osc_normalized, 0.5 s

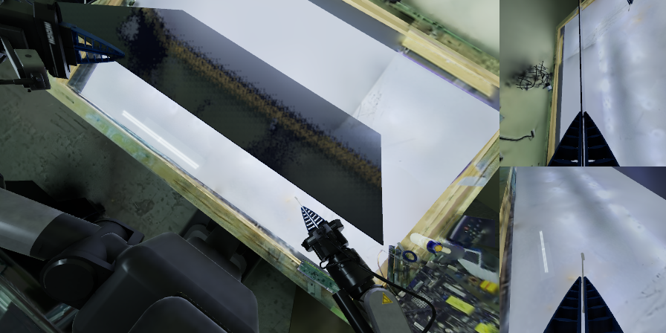R 310 -129 38, 25 78 -57, 95 -30 0, 3. L 357 387 335, 50 -65 -58, -76 -1 -65, 3. Camera 351 18 714, -5 10 -99, 58 -80 -11

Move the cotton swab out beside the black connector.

[0.167, -0.431, -0.006, -0.001, 0.008, -0.067, 1.00, 0.000, 0.000, 0.000, 0.000, 0.000, 0.000, 1.00]
